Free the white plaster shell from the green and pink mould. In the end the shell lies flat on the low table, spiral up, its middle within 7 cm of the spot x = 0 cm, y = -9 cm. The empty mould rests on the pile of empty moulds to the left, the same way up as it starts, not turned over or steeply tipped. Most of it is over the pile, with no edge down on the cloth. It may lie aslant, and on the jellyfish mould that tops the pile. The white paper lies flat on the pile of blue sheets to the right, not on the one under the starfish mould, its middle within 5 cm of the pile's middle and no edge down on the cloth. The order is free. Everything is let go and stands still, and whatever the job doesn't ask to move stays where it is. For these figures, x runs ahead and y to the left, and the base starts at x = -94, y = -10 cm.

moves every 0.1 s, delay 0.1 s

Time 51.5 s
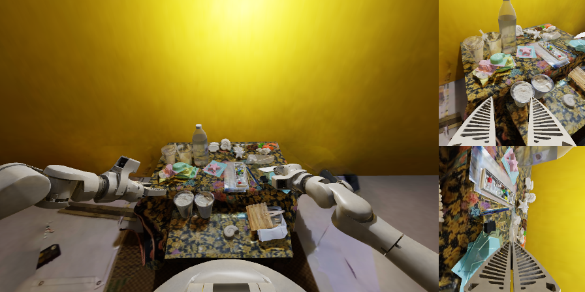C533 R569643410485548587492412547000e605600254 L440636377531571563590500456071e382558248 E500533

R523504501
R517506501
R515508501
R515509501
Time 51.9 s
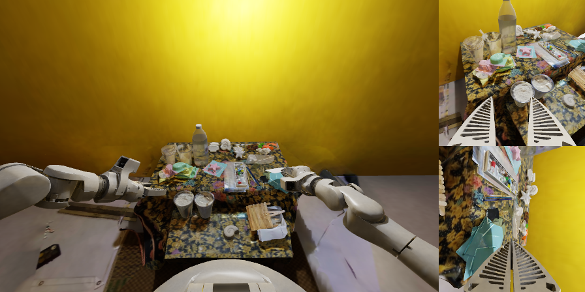C533 R578645411487548587492412547000e608599252 L440636377531571563590500456071e382558248 E500533

R512507501
R511505501
R508504501
R507503501
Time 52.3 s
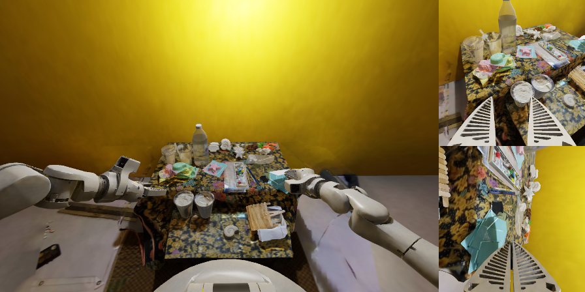C533 R583648411487548587492412547000e609598252 L440636377531571563590500456071e382558248 E500533

R506502501
R506501501
R505501501
R505502501
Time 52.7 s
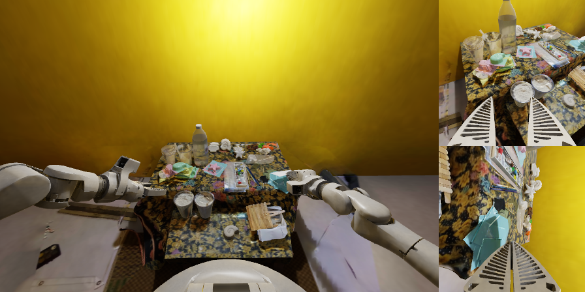C533 R585650411487548587492412547000e609598252 L440636377531571563590500456071e382558248 E500533

R504501501
R502499501
R501497501
R501497501
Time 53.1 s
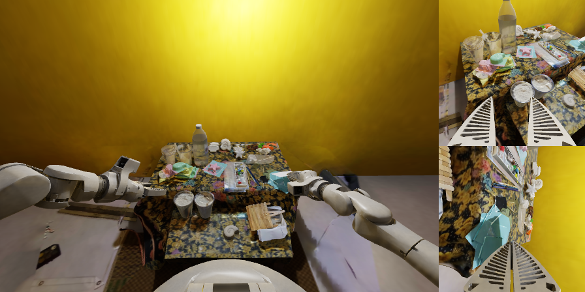C533 R586651411487548587492412547000e609598252 L440636377531571563590500456071e382558248 E500533

R500497501
hold
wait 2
R499507501
R498514502
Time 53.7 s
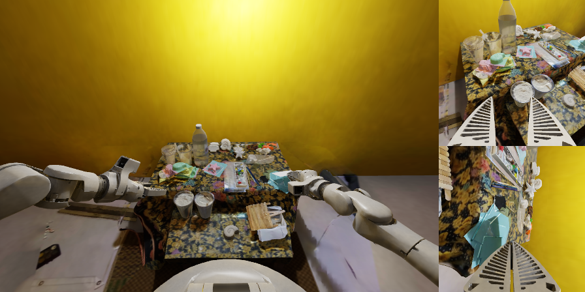C533 R586651411487547587492412547000e609598252 L440636377531571563590500456071e382558248 E500533

R497520501
R497518503
R498516501500500500517
R499512499500500500517
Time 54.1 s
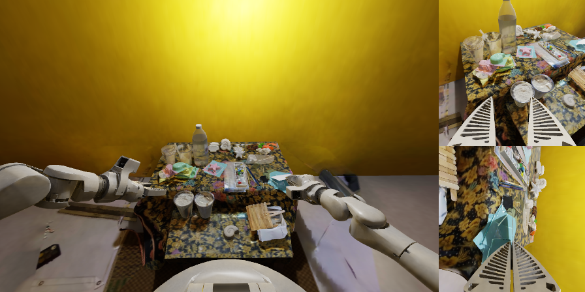C533 R586658411487547587493412547003e606600253 L440636377531571563590500456071e382558248 E500533

R499511497500500499511
R499513496
R501510489
R502506483
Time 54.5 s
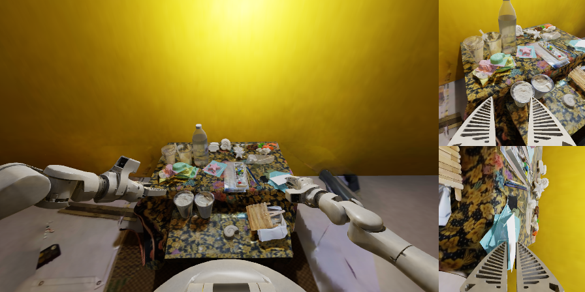C533 R585661410487547587493412546016e605601252 L440636377531571563590500456071e382558248 E500533

R503502481
R504502480
R505488474
R506474469
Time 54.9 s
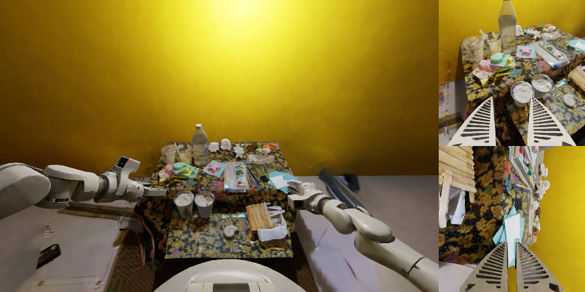C533 R586660403487547587492412546016e609599246 L440636377531571563590500456071e382558248 E500533

R505469465
R504471463
R502487475
R499504487
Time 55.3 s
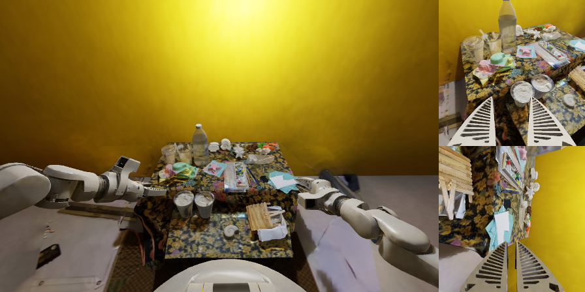C533 R589646393487546588492411545016e616593235 L440636377531571563590500456071e382558248 E500533

R500506496
R500503499
R500503499
R500503499
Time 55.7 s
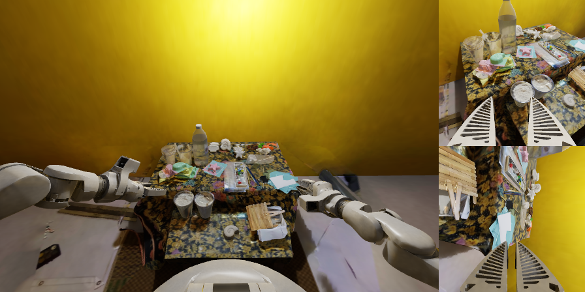C533 R589647391487547587492412546016e617591233 L440636377531571563590500456071e382558248 E500533

hold
hold
hold
hold
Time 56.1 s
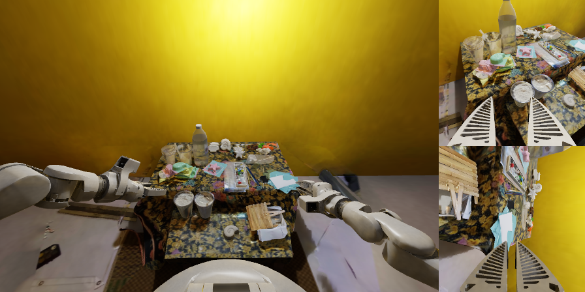C533 R589647391487547587492412547016e617591233 L440636377531571563590500456071e382558248 E500533

hold
hold
hold
hold
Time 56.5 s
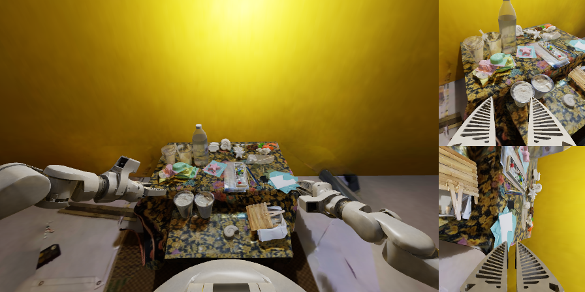C533 R589647391487547587492412547016e617591233 L440636377531571563590500456071e382558248 E500533

hold
hold
hold
hold
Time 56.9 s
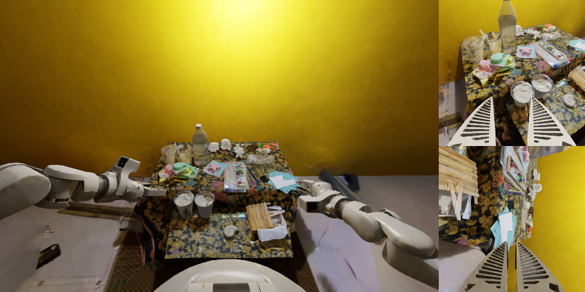C533 R589647391487547587492412547016e617591233 L440636377531571563590500456071e382558248 E500533

hold
hold
hold
hold
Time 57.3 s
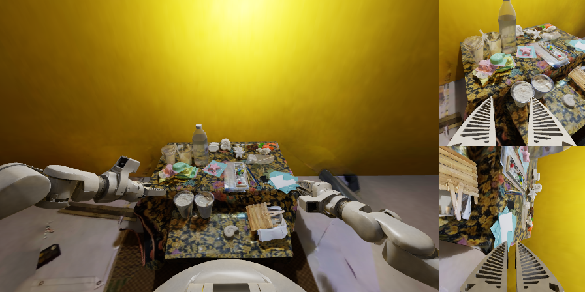C533 R589647391487547587492412547016e617591233 L440636377531571563590500456071e382558248 E500533

done
